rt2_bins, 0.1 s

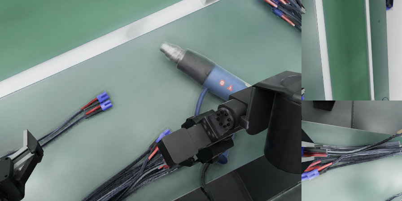R 208 -59 89, -3 45 -89, 100 4 -2, 17. L 356 227 222, 81 -11 -58, -13 -99 1, 107. Camera 162 33 845, 22 -11 -97, -44 -90 0

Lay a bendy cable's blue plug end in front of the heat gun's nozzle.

0 135 128 129 127 129 135 255 128 128 128 128 128 128 0
